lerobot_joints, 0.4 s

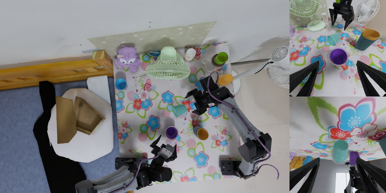R joints 27 129 106 -64 -33 90, 357 -29 89, -22 50 -84, -89 -45 -4, 84. L joints -78 47 17 -12 -39 -29, 152 103 130, 74 -43 -52, -51 -86 -1, 89. Camera 329 162 1057, 7 7 -99, 1 -100 -7
{"right_j1.pos": 26.7, "right_j2.pos": 129.4, "right_j3.pos": 106.0, "right_j4.pos": -64.3, "right_j5.pos": -32.9, "right_j6.pos": 89.8, "right_grip.pos": 93, "left_j1.pos": -78.4, "left_j2.pos": 47.0, "left_j3.pos": 17.0, "left_j4.pos": -12.1, "left_j5.pos": -39.3, "left_j6.pos": -29.1, "left_grip.pos": 99}

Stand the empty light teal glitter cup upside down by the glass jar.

{"right_j1.pos": 26.3, "right_j2.pos": 126.0, "right_j3.pos": 100.2, "right_j4.pos": -61.5, "right_j5.pos": -38.2, "right_j6.pos": 95.1, "right_grip.pos": 93, "left_j1.pos": -78.4, "left_j2.pos": 47.0, "left_j3.pos": 17.0, "left_j4.pos": -12.1, "left_j5.pos": -39.3, "left_j6.pos": -29.1, "left_grip.pos": 100}
